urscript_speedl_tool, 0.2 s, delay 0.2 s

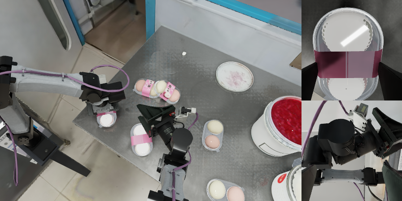R -31 614 298, -52 2 85, 0 100 -2, 87. L -202 766 385, -10 91 40, 98 1 22, 78. Camera 823, 0 87 49, 100 0 0

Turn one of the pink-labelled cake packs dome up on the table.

speedl(in_tool([-0.019, -0.002, 0.103, -0.24, -0.28, 0.44]), a=5) # right
rq_move(0) # right
speedl(in_tool([0.023, 0.010, -0.049, -0.02, -0.02, 0.00]), a=5) # left
rq_move(43) # left
